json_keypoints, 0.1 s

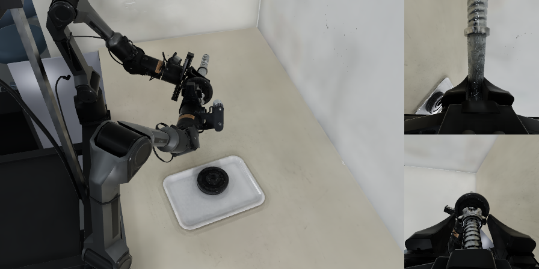R 297 106 217, 34 91 -23, -4 -22 -97, 69. L 347 192 191, 88 -36 -32, 37 8 93, 22. Camera 98 -745 994, 17 66 -73, 97 -25 0
{"right": {"points": [256.2, -3.3, 244.5, 299.2, 116.2, 260.9, 295.3, 96.2, 174.0]}, "left": {"points": [241.2, 234.8, 229.6, 354.3, 193.4, 211.0, 338.9, 190.2, 171.9]}}

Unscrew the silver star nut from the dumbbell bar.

{"right": {"points": [256.2, -3.3, 244.4, 299.4, 116.1, 260.6, 295.3, 96.1, 174.0]}, "left": {"points": [241.3, 234.8, 229.6, 350.3, 192.7, 200.8, 343.0, 191.2, 182.2]}}
